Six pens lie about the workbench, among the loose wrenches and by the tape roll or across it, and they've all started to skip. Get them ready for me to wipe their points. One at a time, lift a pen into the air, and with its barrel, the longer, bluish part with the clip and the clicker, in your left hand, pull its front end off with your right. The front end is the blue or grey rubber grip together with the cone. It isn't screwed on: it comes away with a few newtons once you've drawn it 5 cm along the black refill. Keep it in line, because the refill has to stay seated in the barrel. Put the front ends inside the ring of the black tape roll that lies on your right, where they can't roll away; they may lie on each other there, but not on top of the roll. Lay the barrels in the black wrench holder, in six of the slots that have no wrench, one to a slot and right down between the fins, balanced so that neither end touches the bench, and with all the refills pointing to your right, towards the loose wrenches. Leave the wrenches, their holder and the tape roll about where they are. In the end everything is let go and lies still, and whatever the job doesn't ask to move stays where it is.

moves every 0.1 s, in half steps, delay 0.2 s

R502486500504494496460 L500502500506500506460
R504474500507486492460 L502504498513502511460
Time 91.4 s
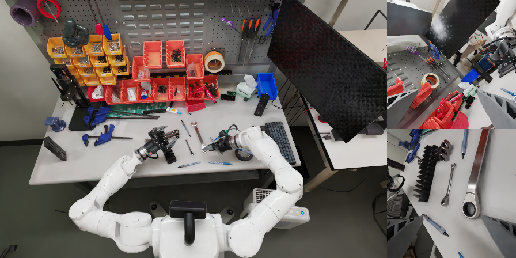C558 R519791398420559507556571543083e597720322 L472754408582470549553571454082e381752302

R506454506513478487460 L500504500521502519460
R508446505515470483474 L500504500526502524478
R510444507517468481486e454436527 L500506500528502526490
R511448509517468481495e449434525 L502506498530504528500
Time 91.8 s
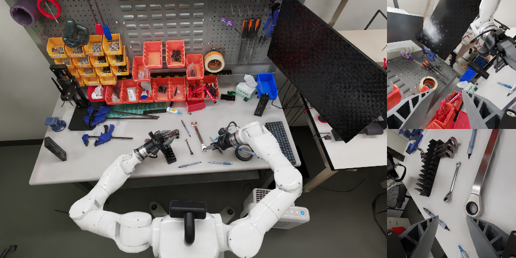C558 R521784397424566500554563556029e593715324 L472757407587476544542583463030e381753303

R515456509519468479500 L502506498530504528500
R511460509519468479500 L500504500528504526500
R510470505517468481500 L500504500528506526500
R510476505517468481500 L500504500528506526500
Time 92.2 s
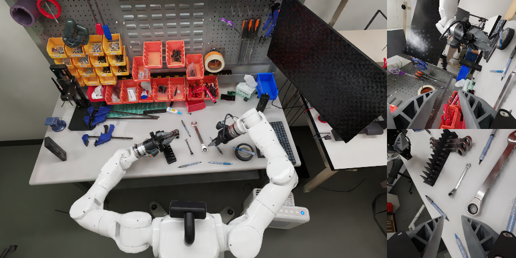C558 R524776398435576492547548574024e585705329 L473759406592487537522596481028e382753304

R512486505521470483500 L498504500528506526500
R508488507525470486500 L500506500528506528500
R510492503525470488500 L498506500528506528500
R510498503525472488500e493470488 L498504500526508528500
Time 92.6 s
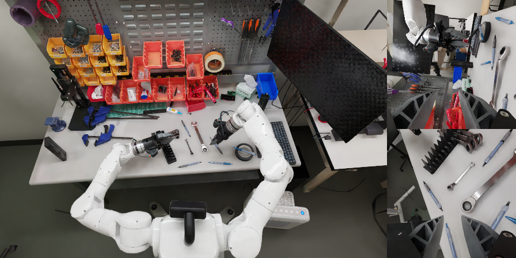C558 R526772399446584491533531589024e580699330 L473762406595500531500600500028e382752306

R512498503523472489500e495470486 L498504500526510528500e497476516
R514498503523470487500 L498502500526510526500e495472516
R512498503525470488500 L496512498524510531500
R510498503525470488500 L496514498524510531500
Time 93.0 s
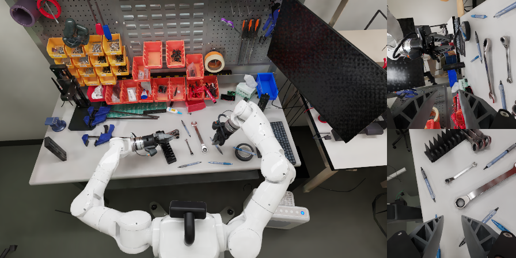C558 R529772400455589496514512598024e580695327 L473763406596514526481596519028e383750309

R512498503526472492500 L496506500524512529500
R512498503528472494500 L498504500524512529500e499472518
R514498503528472496500 L498508500524514529500e499466518
R512496503528472496500 L494514496522516531500
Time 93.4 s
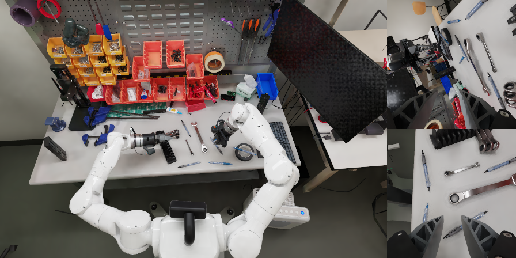C558 R531773401461592504493493599024e582692324 L472766405592531522463585537028e383746312

R512498503528472496500 L494514498520516531500
R512498501528472498500 L496510500520516531500
R514498501528472498500 L496510500520516531500
R514498503528472498500 L494512498518518531500
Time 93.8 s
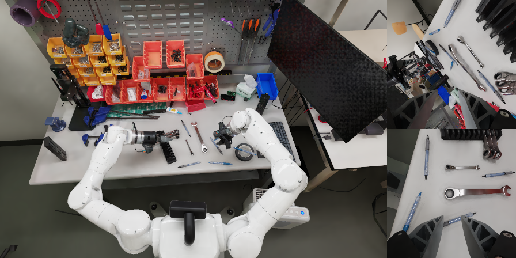C558 R533772402462591515472473592024e588691318 L470768405586548518450568554028e383739316

R512498503526472500500 L496512498518520529500
R512498501526472500500 L496512498516520529500
R512498501528474500500 L494512500516520529500
R510498501528472500500 L492510500516522531500
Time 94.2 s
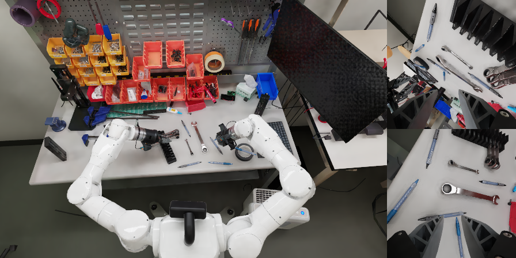C558 R535772403459588524453457577024e594693312 L468771405576564515446548569028e385733320

R512498501526472500500 L492510500516522531500e513454523
R512500503526472500500 L494508500516524529500e515450521
R512500503526472500500 L488516499514522531500
R512500501524472501500 L490516499512522531500
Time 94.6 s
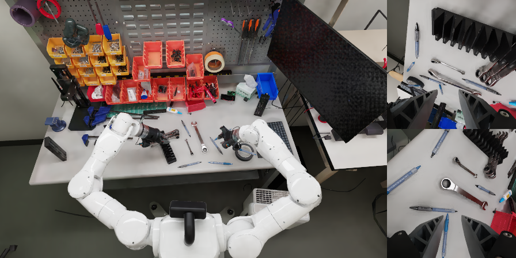C558 R537771404453582532438443555024e600697307 L466773405562577513450527582028e387726324

R512502501524470501500 L492512500512522533500
R510502503524470501500 L492510500512520533500
R510502503524470499500 L492508500508514532500e523454517
R512502505522470497500 L494508498506510532500e525450516
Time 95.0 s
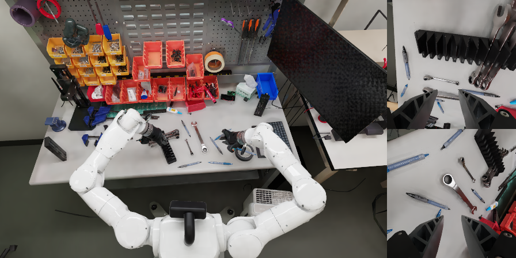C558 R539771405446576535428436528024e604702303 L463776406544589513457509590028e391718328

R512502505522470497500 L496506498503506522500
R512500505522470497500 L500506498502502508500
R512502503520468493500
R512502505517468489500
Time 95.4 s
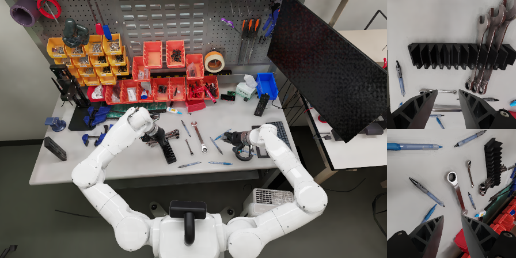C558 R541771406441573535423437500024e606706303 L462777406532594514461500592028e394712330

R510502505515468489500e491496519 Le504482498
R508502505515468487500e487488521 Le504478498
R512504503513468481500
R510500505513468479500
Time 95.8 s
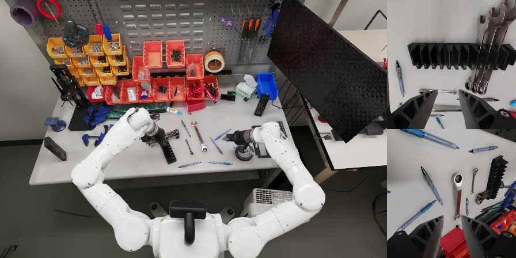C558 R544772406439574529421445473024e605708306 L462777406532594514460500592028e394711330

R508500505511470477500 L504498498
R508500505509470477500e460452531
R508498505507470476500e450440533 Le506478500
R516498507506472468500 Le506478500
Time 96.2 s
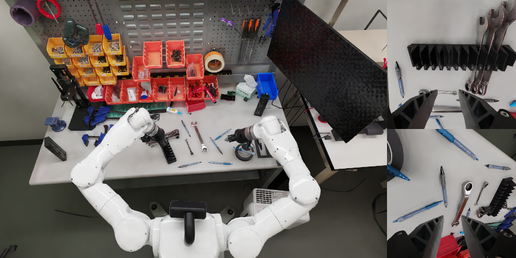C558 R546772407444580522422460451024e600704311 L462777405532594514461500592028e394710330

R511494509506474468500 L496502500
R510496507504474468500
R510496507508476467500e449450515
R510498507512478469500e456448503
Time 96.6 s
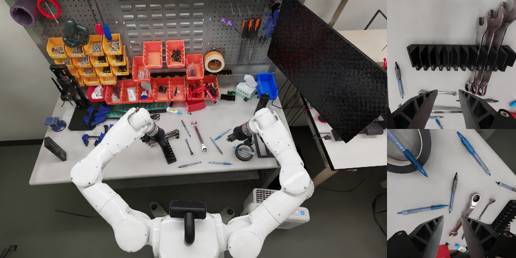C558 R549772407460590516426479436024e592694316 L462777405531594514461500592028e395708329

R510498503517482477500 Le508478498
R506498502521486487500 Le508474500
R504498498512494495500
R500496498
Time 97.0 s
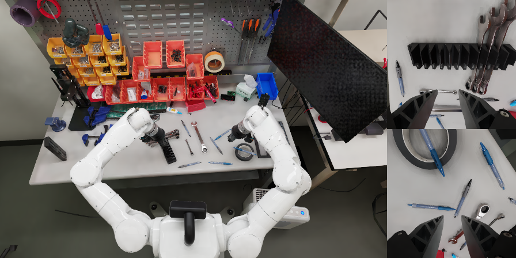C558 R551772409473594522434499425024e587688316 L462777405532594514461500592028e395706329

hold
Re492490498
Re494490498
hold
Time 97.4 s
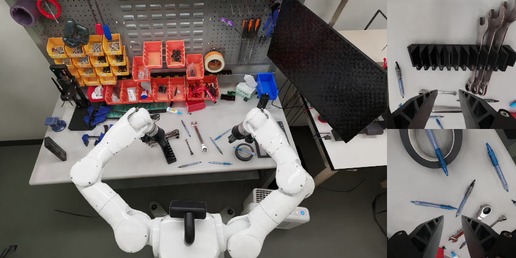C558 R551772409473593523434499425024e588688314 L462777405532594514461500592028e395705329

hold
hold
hold
R506500496498496494500
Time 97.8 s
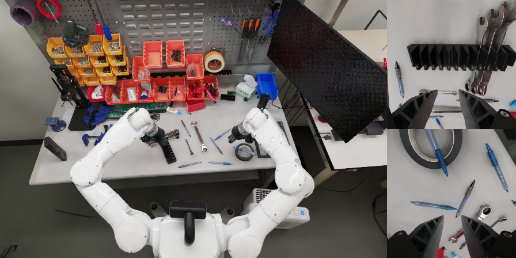C558 R551772409473593523434500425024e587686315 L462777405532594514461500592028e395705329

R514500493495492486500
R527500490491484477500
R537502488486480471500
R541520487484480467500
R539538486484480467500
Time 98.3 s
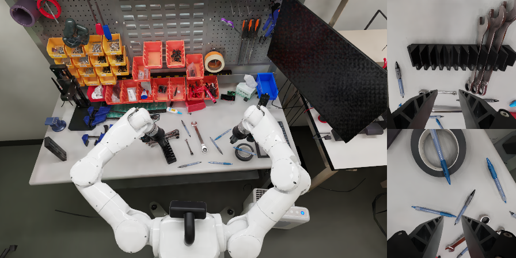C558 R556772406485598515442503419024e581685318 L462777405532594514461500592028e395704329

R531548484482480471500
R523544489482482475500e440510542
R516534493485486481500e450510535
R514528495487490485500
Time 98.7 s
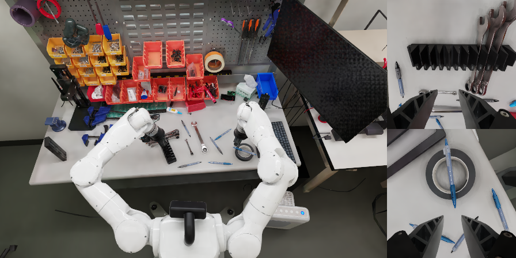C558 R563779404503600503454504411024e571684325 L462777405532594514461500592028e395704329

R512526495489490487500
R510524495491492489500
R506520496493492490500
R506514498496496494500
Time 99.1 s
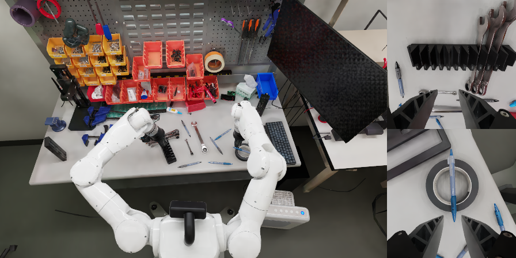C558 R565783403512599496461501408024e565687330 L462777405532594514461500592028e395704329

R504514496
R506514496498498498500e488502505
R508516496e488502505
R508514498
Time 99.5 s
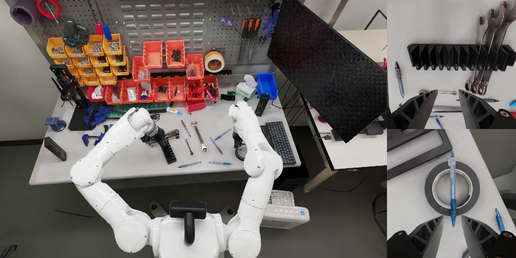C558 R566786403514599494463500407024e563688331 L462777405532594514461500592028e395704329

R504508498
R502506498
R500504498
hold
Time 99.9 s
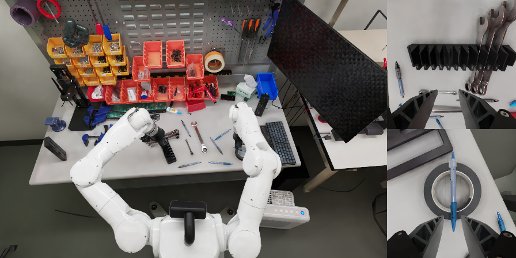C558 R566787402515599494463500407024e562688332 L462777405532594514461500592028e395704329

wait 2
R502514498
R502526498
R504540494
R504548494 Le508484500
R504540494 Le510480499
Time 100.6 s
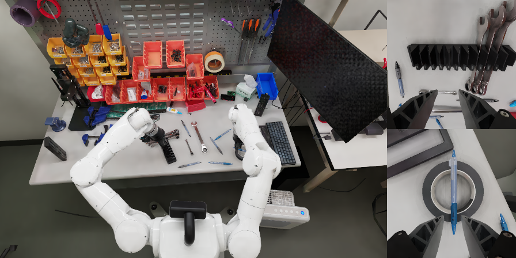C558 R567791402516599495464501407024e562689332 L462777405532594514461500592028e396704329

R500526496 L496500500
R500512498500500500476
R498504498500500500476
R500504498500500500488
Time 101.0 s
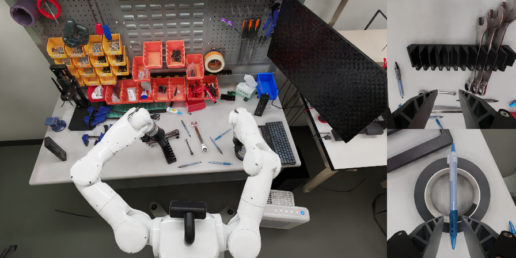C558 R568797402516599494464500407012e563691333 L462777405531594514461500592028e396702329

R500504498498500500489
R500502498498500500489
R500504498500500500489
R498486500
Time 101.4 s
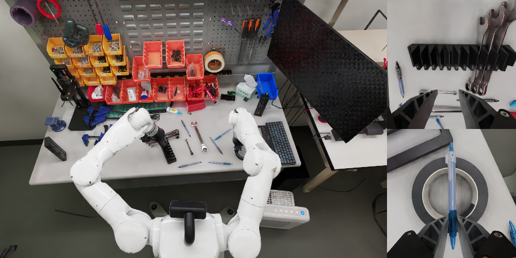C558 R568797402516599494463500407011e563691333 L462777405532594514461500592028e396702329

R498468498
R492444502504512504490
R489430509508524505490 Le510482499
R477434509511532509490e495464476 Le510480499
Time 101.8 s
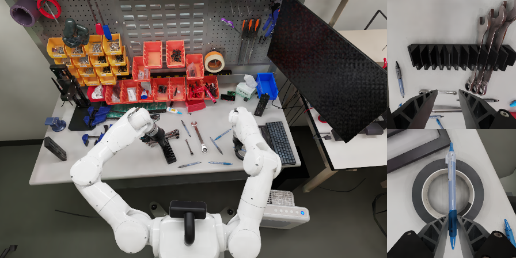C558 R567792401515599494461500408011e563689332 L462777405532594514461500592028e397701328

R467444512513536511490e495468478 L496502500
R465462514513536509490
R459476515511536511490
R453488515509536515490
